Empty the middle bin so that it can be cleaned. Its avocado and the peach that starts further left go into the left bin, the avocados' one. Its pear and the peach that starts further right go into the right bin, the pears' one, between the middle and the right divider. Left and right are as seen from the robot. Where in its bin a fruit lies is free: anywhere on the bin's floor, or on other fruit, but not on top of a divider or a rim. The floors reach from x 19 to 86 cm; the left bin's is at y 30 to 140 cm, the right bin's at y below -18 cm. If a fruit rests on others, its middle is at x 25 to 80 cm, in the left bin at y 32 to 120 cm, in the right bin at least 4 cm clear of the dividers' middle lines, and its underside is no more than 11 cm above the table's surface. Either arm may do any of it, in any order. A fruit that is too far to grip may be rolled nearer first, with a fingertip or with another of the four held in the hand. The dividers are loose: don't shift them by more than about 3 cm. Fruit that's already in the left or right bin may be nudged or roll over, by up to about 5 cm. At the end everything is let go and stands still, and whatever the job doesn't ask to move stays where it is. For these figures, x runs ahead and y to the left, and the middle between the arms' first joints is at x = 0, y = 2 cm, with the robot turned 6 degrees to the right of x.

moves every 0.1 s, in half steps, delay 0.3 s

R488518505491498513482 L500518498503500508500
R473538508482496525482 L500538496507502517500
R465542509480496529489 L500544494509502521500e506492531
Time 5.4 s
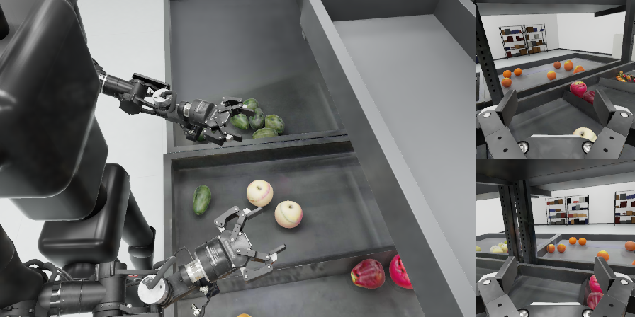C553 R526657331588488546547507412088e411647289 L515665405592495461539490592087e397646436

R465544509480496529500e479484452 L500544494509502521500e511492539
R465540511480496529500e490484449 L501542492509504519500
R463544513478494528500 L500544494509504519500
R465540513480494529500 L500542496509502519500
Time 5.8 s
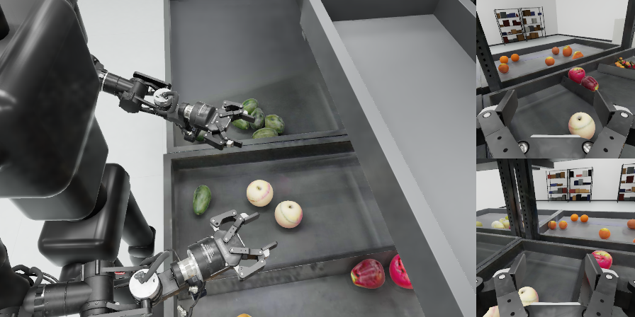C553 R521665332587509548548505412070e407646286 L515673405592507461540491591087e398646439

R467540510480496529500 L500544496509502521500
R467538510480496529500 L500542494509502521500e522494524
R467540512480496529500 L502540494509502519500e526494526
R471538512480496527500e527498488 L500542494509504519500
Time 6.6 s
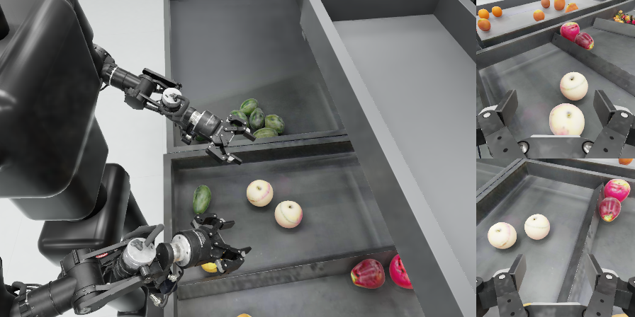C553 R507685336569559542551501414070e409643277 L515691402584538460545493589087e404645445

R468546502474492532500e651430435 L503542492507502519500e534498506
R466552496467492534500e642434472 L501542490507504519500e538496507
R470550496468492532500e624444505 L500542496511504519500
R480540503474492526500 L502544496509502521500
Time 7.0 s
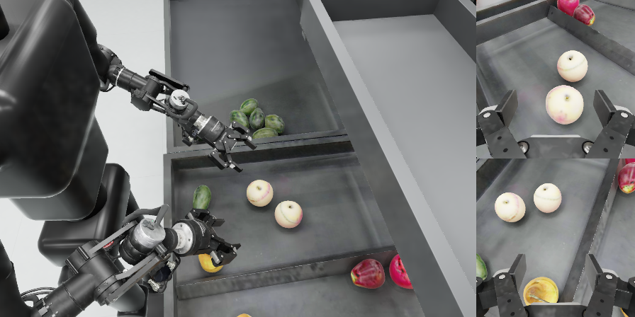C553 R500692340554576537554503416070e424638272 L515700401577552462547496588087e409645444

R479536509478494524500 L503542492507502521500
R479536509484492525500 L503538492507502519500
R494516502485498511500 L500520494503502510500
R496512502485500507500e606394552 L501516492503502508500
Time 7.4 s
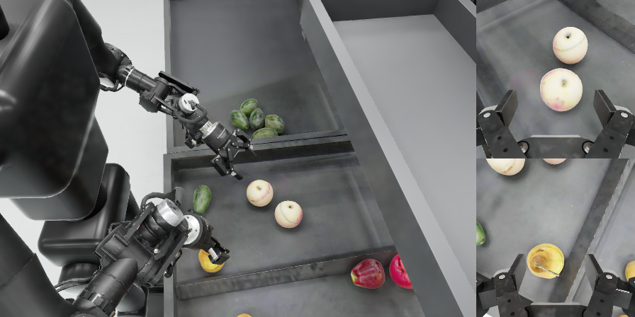C553 R492702341532592523557501418070e447628272 L515710401567565464549497587087e416645444

R484518503485500513500e604398562 L498522494503502510500e526494504
R507510486482498505500e574420554 L500514494502502506500e522492508
R517506487486496501500 L502512504506500504500
R496510504493498508500 L502516504504500506500
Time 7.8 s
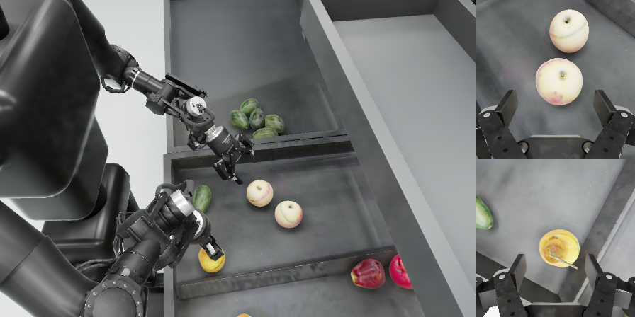C553 R486708343518597518558504419070e459620278 L515715399561571465550499586087e421645443

R492512503493498508500 L500516498502500506500
R492512503493498508500e519478536 L500512496502500506500
R492512503495498508500e521472540 L498512496502502506500e520494503
R500508502494498506500 L500512496502502506500e522492506
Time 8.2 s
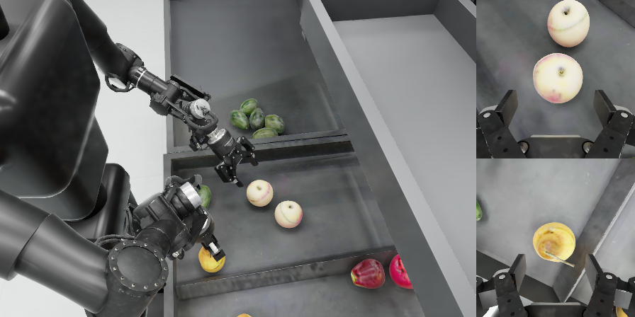C553 R487710342514599509560499420070e468612286 L515718399558574467551499586087e425644443

R498508500494500506500 L502512504506500504500
R498504502 L502506504
Re507488513
Re507488511
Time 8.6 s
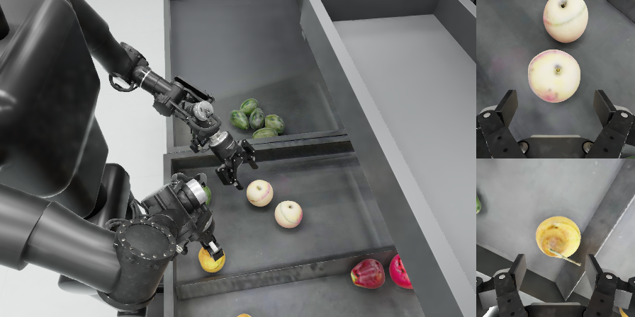C553 R485712343508600506560500420070e470609292 L515720399554577467551501586087e428643443

R504500500
hold
hold
hold
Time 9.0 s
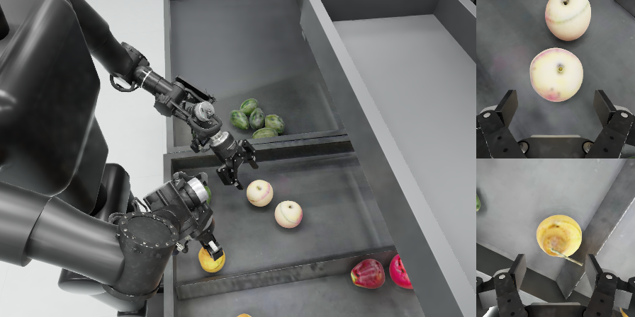C553 R484713343507600505560499420070e471608294 L515721399554578468551500586087e428643442

hold
R502520500 L511518493
R504542500 L523536486
R500552500 L530540478
R500552500e494520534 L530538480
R500532500e498506528 L519522487
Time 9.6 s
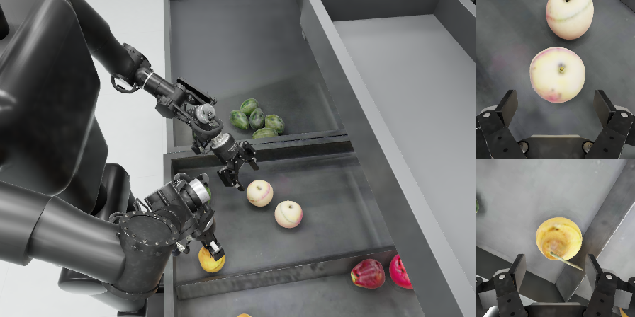C553 R485715343507600505560499420070e471609296 L517724398554578468551500586087e430643440

R502510496498498500460 L506506494500502500460
R504500498500500500460 L502498498498502500460
R502500500500500500460 L500500498498500500460
R500500500500500500460 L500500500500500500460
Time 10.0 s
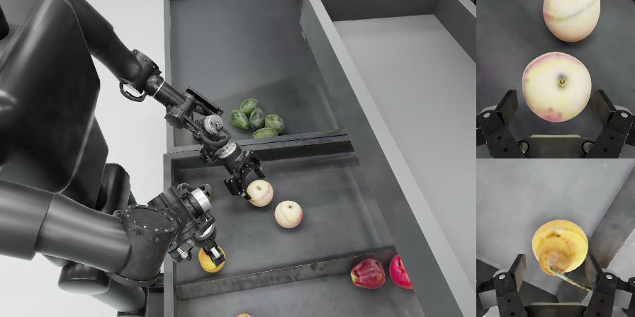C553 R485723343507600505560500420064e469613301 L521730396554578468551500586081e438641433

R500500500500500500460 L500500500500500500460
R500500500500500500461 L500500500500500500460
R500500500500500500461
R500458498 L498458502
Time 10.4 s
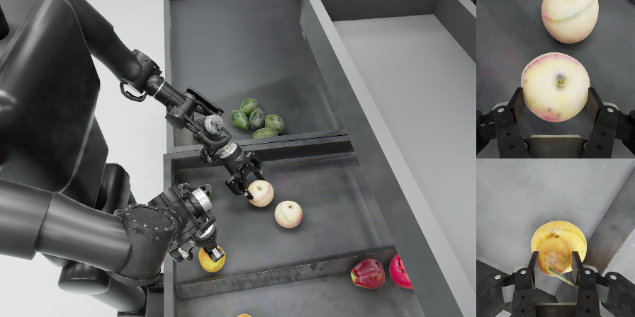C553 R485723343507600505560500420040e470612300 L521730395554578468551500586072e438641433

R500416498 L494416504
R506436502 L500436504e480496551
R506478502 L502480502e498494524
L500500504
L504496502
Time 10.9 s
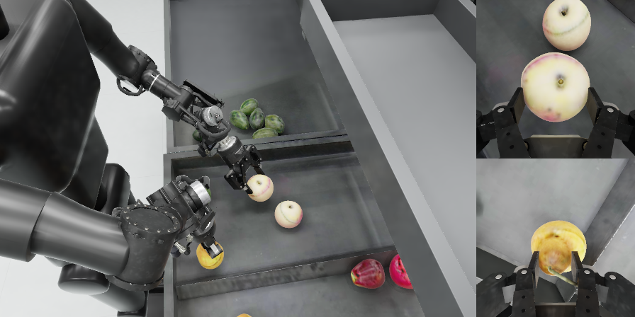C553 R485714343507600505560500420039e472607297 L520720395553578468551501586072e434642438

L502498502
hold
hold
hold
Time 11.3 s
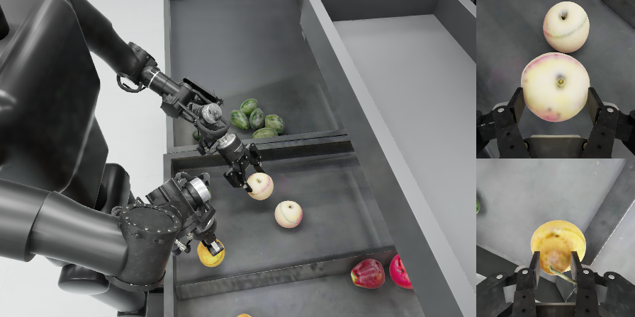C553 R485713343507600505560500420037e472605297 L520719395553578468551501586072e435641440

L535474493498494494490
L567450485497488490490
L576444475495488490490
L562460478494490494490
L549472486496492496490
L533480488496494496490e527486494
L529490488496492494490e525486492
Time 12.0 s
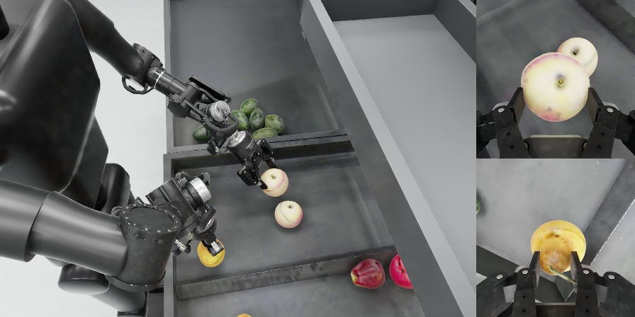C553 R485713343507600505560500420037e472605297 L532711393560574470545499589071e439640437

L529500494500494494490
L527502492498494496490
L523500490496494496490
L517500491496496498490
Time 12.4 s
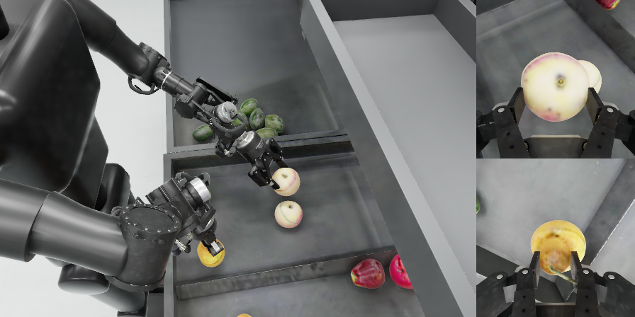C553 R485713343507600505560500420037e472605297 L539708392565571472540500592071e444637434

L515500491498496498490
L515500491
L515500491498496498490
L515500493496496496490
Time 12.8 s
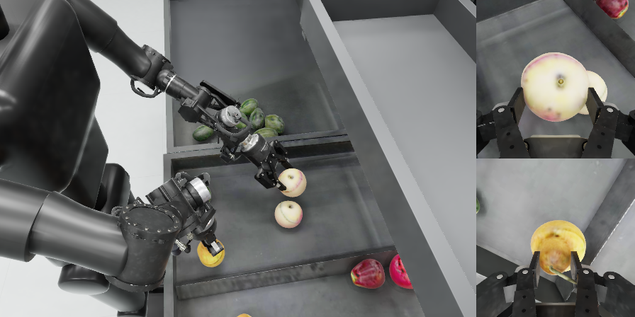C553 R485713343507600505560500420037e472605297 L544708391568569474536500593071e447636430

L509500493e512490495
L500500494e510492503
hold
hold
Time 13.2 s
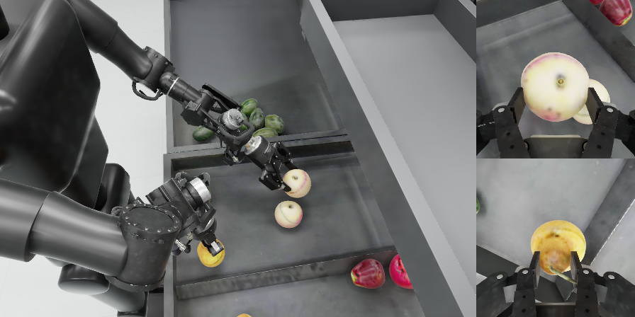C553 R485713343507600505560500420037e472605297 L546709390570567475533500594071e449635427

hold
hold
L500518500
L500536500502500502490
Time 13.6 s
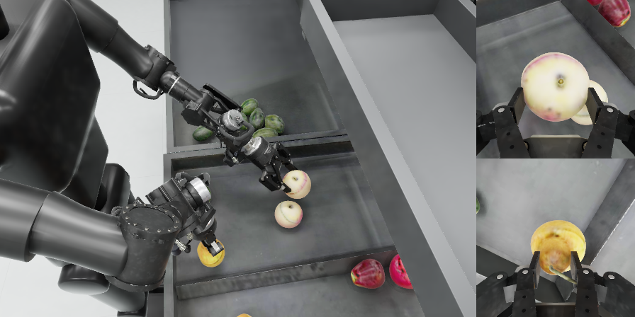C553 R485713343507600505560500420037e472605297 L546709390570567475534500594071e450634427

L489530479502506504490
L491506463502512500490
L485498455500514498490
L481500457500514498490
L479502458500514500490
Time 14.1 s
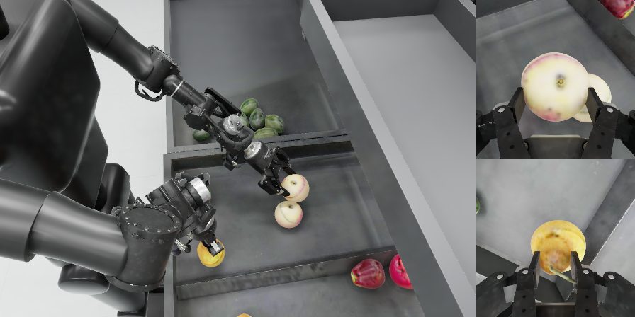C553 R485713343507600505560500420037e472605297 L546713388569568474535501594071e453632423

L479504460500514500490
L484502473500508502490
L486502475500508502490
L486502475500508500490
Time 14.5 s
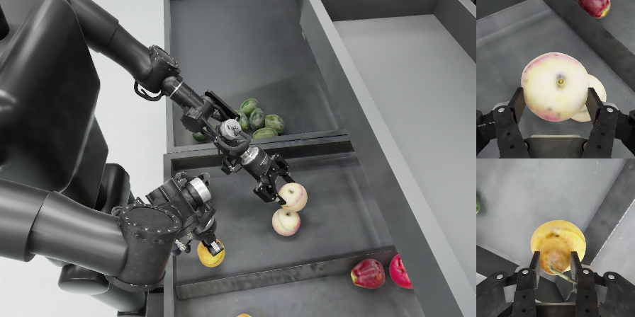C553 R485713343507600505560500420037e472605297 L543713380567567468543500590071e453632423

L486502475500508500490
L489502481
L489502485500504500490
L489500483500506500490
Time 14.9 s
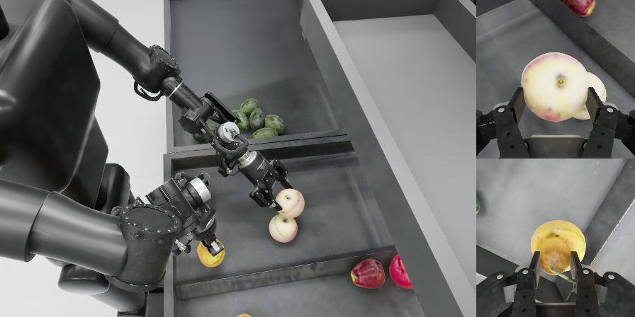C553 R485713343507600505560500420037e472605297 L540713376565567464548500588071e453632423

L489502483500506500490
L489504487500506500490
L487504485
L489502485
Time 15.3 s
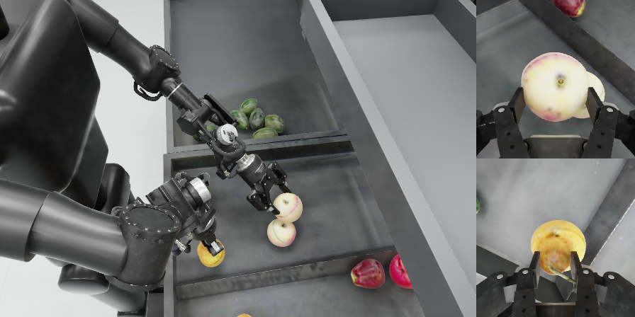C553 R485713343507600505560500420037e472605297 L539713373564567462551500586071e453632423

L493502491
L494502496
L496504498
L496504500
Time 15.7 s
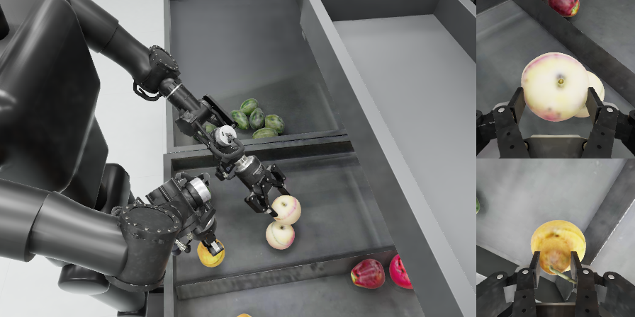C553 R485713343507600505560500420037e472605297 L538713371564567461553500585071e453632423

L496502498
L496502496
hold
hold
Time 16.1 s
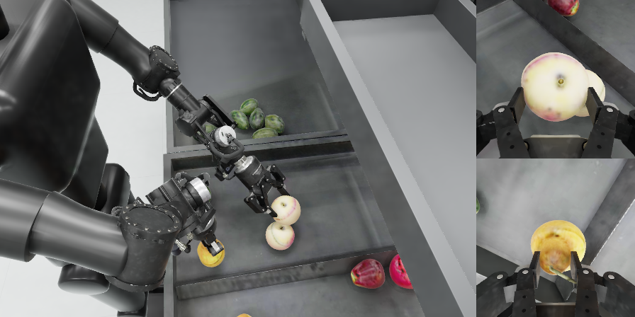C553 R485713343507600505560500420037e472605297 L537713370563567461553500585071e453632423

L498500496
hold
hold
hold
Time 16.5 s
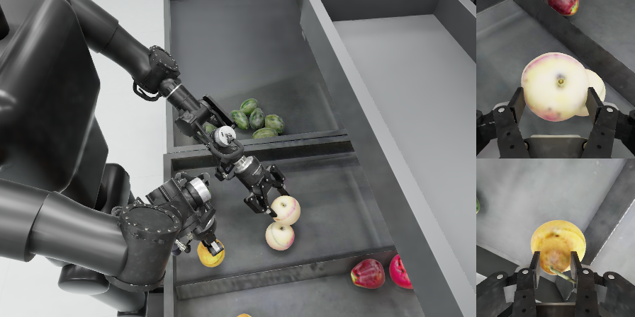C553 R485713343507600505560500420037e472605297 L537713370563567461553500585071e452632425

hold
R512494503502500496490 L482498525500498502490
R526488506505502492490 L466496550500496502490
R535486509507502488490 L461496569502492502490
R522492508507500492490e507480509 L477498546502494502490
R520492507504500494490e507478511 L475496540500494502490
R528488506505500492490 L468492554500492500490
R533486508507502490490 L459496569502492502490
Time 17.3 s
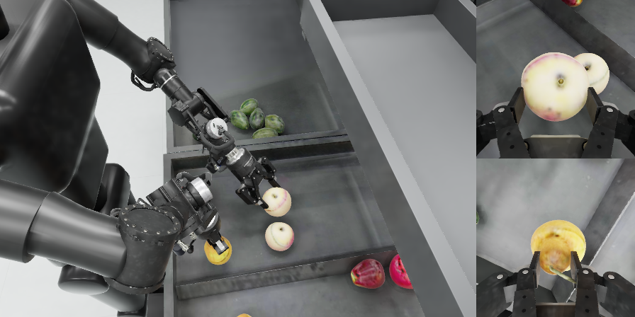C553 R490711344512599508559499420037e473604296 L531713378563568463551500586071e448634436

R522492504505502492490 L475498544502494502490
R522492508505500492490 L477496542500494500490
R527490508507500492490 L468492552500492500490
R533486508509502491490 L461496571502490502490
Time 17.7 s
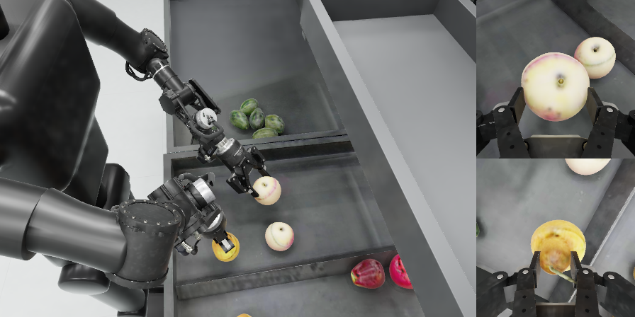C553 R495709345517598511559499419037e473601296 L524712387563569465547501588071e442634446

R524492504505502492490 L477496544
R522492506504500494490 L477496544502494500490
R527488510507500492490 L468490554502492500490
R535486509507502488490 L459494569502490502490
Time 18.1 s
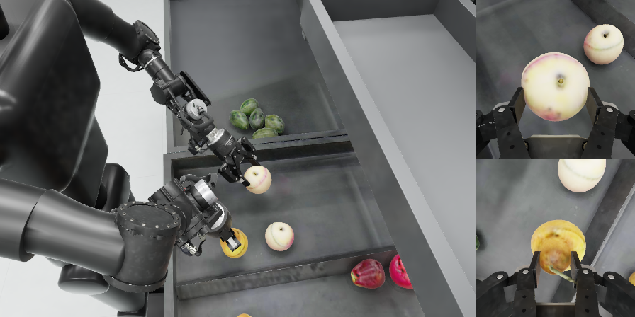C553 R500707346523596515558499419037e474600295 L517711397564570468543502590071e436633455

R524492506505502492490 L477496544
R522492506504502494490 L477496544500494500490
R530488506507502490490 L470490554500492500490
R536486507507502488490 L459494569502492502490
